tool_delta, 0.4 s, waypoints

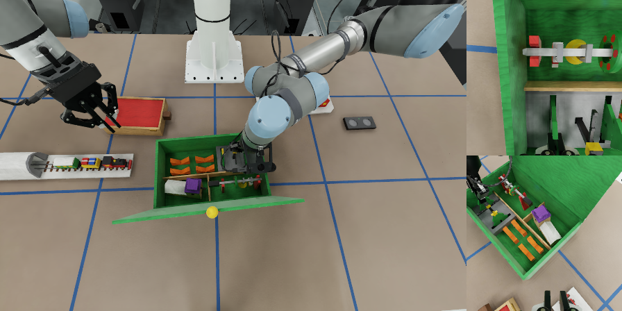R -283 454 285, 27 94 -20, -61 1 -79, 15. L 77 625 306, -4 97 22, -99 -1 -13, 6. Camera 707, 4 91 42, 100 -5 0

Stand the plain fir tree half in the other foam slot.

R500500500500500500501 L501500505500500500494
